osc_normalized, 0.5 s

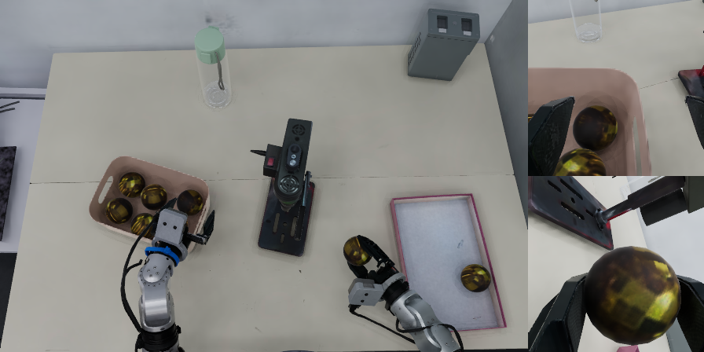R 307 -131 103, 78 57 -24, 44 -24 87, 57. L 374 205 135, 90 -30 -32, -31 -95 2, 80. Camera 55 58 1079, 39 0 -92, 3 -100 1

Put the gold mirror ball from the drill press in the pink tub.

[-0.081, 0.637, -0.036, -0.247, -0.455, 0.459, -0.13, -0.392, -0.473, -0.107, -0.051, -0.087, -0.539, -1.00]
